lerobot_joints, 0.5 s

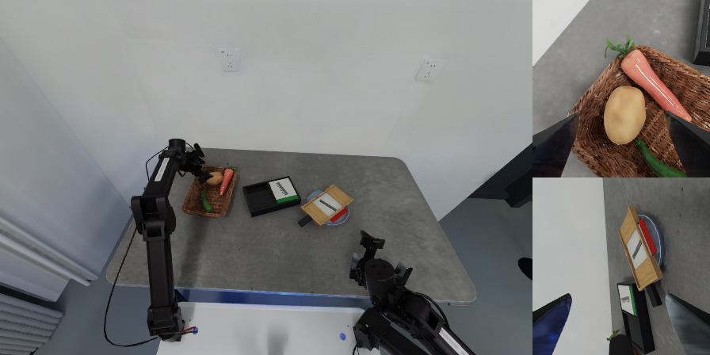R joints 40 21 31 -40 42 111, 213 -271 213, 92 -7 -40, -39 5 -92, 87. L joints 8 135 128 -48 30 58, 588 296 135, 53 -43 -73, -79 -57 -23, 80. Camera -97 34 851, 67 -1 -74, 2 -100 3
{"right_j1.pos": 40.2, "right_j2.pos": 20.5, "right_j3.pos": 31.5, "right_j4.pos": -40.0, "right_j5.pos": 41.8, "right_j6.pos": 111.2, "right_grip.pos": 99, "left_j1.pos": 8.3, "left_j2.pos": 135.3, "left_j3.pos": 127.6, "left_j4.pos": -48.0, "left_j5.pos": 30.1, "left_j6.pos": 58.2, "left_grip.pos": 91}

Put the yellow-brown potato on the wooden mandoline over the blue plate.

{"right_j1.pos": 40.2, "right_j2.pos": 20.5, "right_j3.pos": 31.5, "right_j4.pos": -40.0, "right_j5.pos": 41.8, "right_j6.pos": 111.2, "right_grip.pos": 100, "left_j1.pos": 9.5, "left_j2.pos": 137.8, "left_j3.pos": 131.5, "left_j4.pos": -50.4, "left_j5.pos": 31.7, "left_j6.pos": 60.0, "left_grip.pos": 92}
